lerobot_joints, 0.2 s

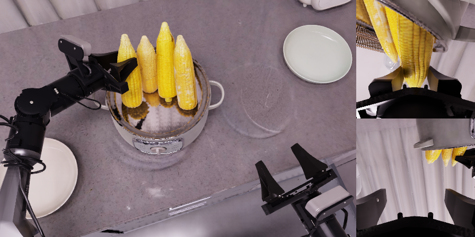R joints 9 21 -10 -2 -5 11, 219 -265 184, 99 14 -1, -13 98 14, 84. L joints -18 129 -119 -70 46 58, 531 -29 188, 44 -85 -30, 78 52 -34, 43. Camera 146 -22 770, 34 -12 -93, -31 -95 1
{"right_j1.pos": 8.9, "right_j2.pos": 20.5, "right_j3.pos": -9.9, "right_j4.pos": -2.4, "right_j5.pos": -5.3, "right_j6.pos": 10.8, "right_grip.pos": 98, "left_j1.pos": -17.7, "left_j2.pos": 129.4, "left_j3.pos": -119.5, "left_j4.pos": -69.9, "left_j5.pos": 46.4, "left_j6.pos": 57.6, "left_grip.pos": 50}

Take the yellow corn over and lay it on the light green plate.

{"right_j1.pos": 13.2, "right_j2.pos": 37.8, "right_j3.pos": -19.3, "right_j4.pos": -11.2, "right_j5.pos": -19.2, "right_j6.pos": 25.5, "right_grip.pos": 93, "left_j1.pos": -16.8, "left_j2.pos": 125.1, "left_j3.pos": -124.0, "left_j4.pos": -65.3, "left_j5.pos": 49.6, "left_j6.pos": 47.9, "left_grip.pos": 0}
